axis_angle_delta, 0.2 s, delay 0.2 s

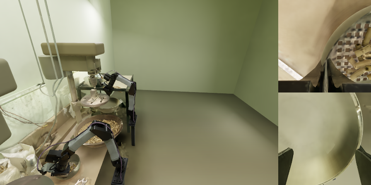R 277 -362 313, 48 1 -88, 3 -100 0, 87. L 356 439 55, 40 12 -91, 47 -88 9, 4. Camera -208 964 926, 10 -91 -39, -99 -10 0

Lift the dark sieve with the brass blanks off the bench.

left position: -0.3 0.8 13.8; rotation: 0.00 -0.46 -0.89 6.2; gripper: 0.0
